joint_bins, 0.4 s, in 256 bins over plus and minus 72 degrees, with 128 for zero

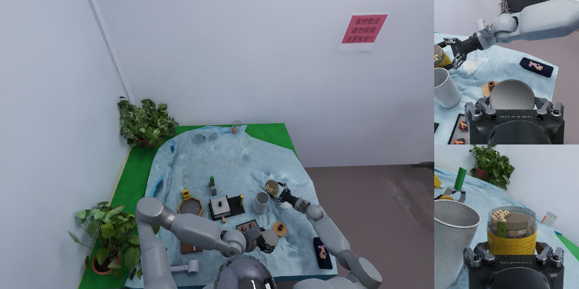R joints -39 36 -15 70 30 19 -26, 640 -303 133, 76 59 -27, 65 -64 42, 84. L joints -22 -69 73 -126 -114 25 -44, 294 -202 254, 26 -66 -71, -93 -37 0, 82. Camera -54 47 1345, 67 -1 -75, -5 -100 -2

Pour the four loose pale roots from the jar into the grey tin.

124 123 127 140 99 132 155 105 128 128 128 128 128 128 128 103
